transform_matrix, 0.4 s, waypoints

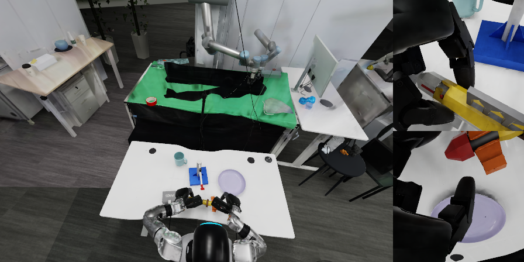R 262 -102 103, 0 47 -88, 100 -8 -4, 55, tips -12 52 133, -12 118 131, -48 45 62. L 290 82 68, -5 -37 -93, -99 11 1, 28, tips 5 -72 131, 6 -104 130, -40 -46 63. Camera -86 56 1163, 66 2 -75, 5 -100 2
right matrix: 0.086 0.996 0.003 0.262 0.878 -0.077 0.472 -0.102 0.470 -0.038 -0.882 0.103; gripper: 0.055; thumb: -0.012 0.052 0.133; index: -0.012 0.118 0.131; middle: -0.048 0.045 0.062
left matrix: -0.098 -0.994 -0.048 0.290 -0.924 0.108 -0.367 0.082 0.370 0.009 -0.929 0.068; gripper: 0.028; thumb: 0.005 -0.072 0.131; index: 0.006 -0.104 0.130; middle: -0.040 -0.046 0.063

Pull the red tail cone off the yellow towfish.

right matrix: 0.118 0.992 0.041 0.266 0.904 -0.124 0.408 -0.100 0.410 -0.011 -0.912 0.097; gripper: 0.052; index: -0.012 0.119 0.131
left matrix: -0.101 -0.994 -0.052 0.289 -0.924 0.113 -0.365 0.081 0.369 0.012 -0.929 0.069; gripper: 0.000; thumb: 0.005 -0.072 0.130
